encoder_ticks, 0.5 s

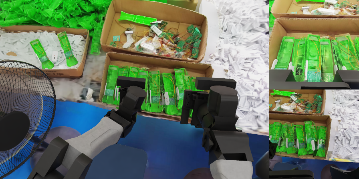R joints 0 72 71 -41 1 0, 335 -203 230, 74 -2 -67, -1 -100 1, 74. L joints -30 109 64 9 -23 -15, 452 5 66, 84 -4 -53, -5 -100 -1, 25. Camera 49 -12 891, 47 1 -88, 5 -100 2
2046,2869,2860,1577,2056,2046,74,1708,3288,2779,2154,1790,1878,25

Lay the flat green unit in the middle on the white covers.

2046,2869,2860,1577,2056,2046,74,1725,3236,2866,2002,1804,1885,15
